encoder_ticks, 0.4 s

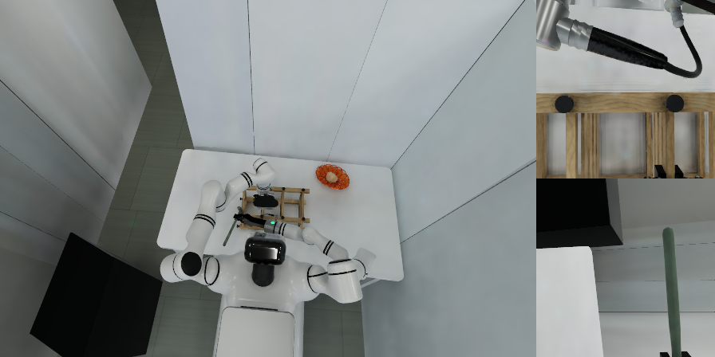R joints 18 106 -139 -94 -66 -17 3, 272 131 231, 25 95 -21, 5 20 98, 12. L joints -88 -108 124 38 109 86 -51, 382 26 145, 0 1 -100, 0 100 1, 9. Camera -153 -9 1412, 47 1 -88, 6 -100 2
2257,3254,462,982,1297,1853,2083,12,1049,814,3458,2480,3289,3029,1469,9

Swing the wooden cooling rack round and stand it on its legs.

2257,3254,462,982,1297,1853,2083,0,1050,813,3456,2481,3286,3029,1470,0
